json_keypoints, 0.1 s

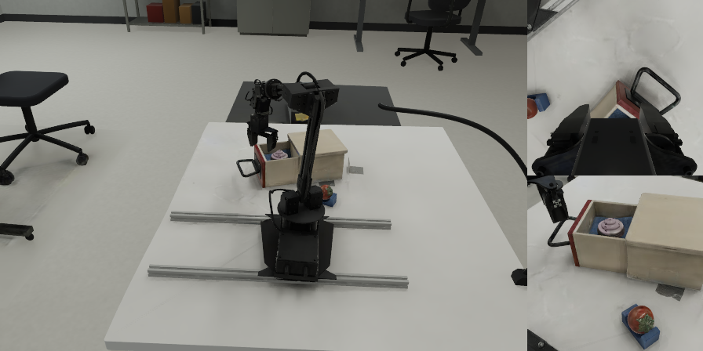R 224 117 156, 1 0 -100, 50 86 0, 51. Camera -868 -6 725, 85 9 -52, 11 -99 0
{"arm": {"points": [223.4, 117.6, 275.8, 206.3, 86.9, 155.8, 241.9, 147.9, 155.9]}}

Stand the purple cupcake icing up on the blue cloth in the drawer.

{"arm": {"points": [213.3, 121.9, 280.0, 197.3, 90.0, 160.0, 231.8, 152.8, 160.1]}}
